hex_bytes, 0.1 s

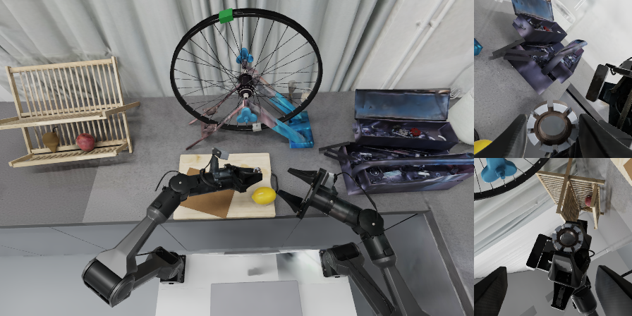R 131 634 292, -85 3 52, -27 83 -48, 72. L 42 651 328, 93 24 29, 38 -64 -67, 39. Camera 904, -1 86 51, 100 2 0

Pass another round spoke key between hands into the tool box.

7F781087A7917DA827458800800800800800800FFF
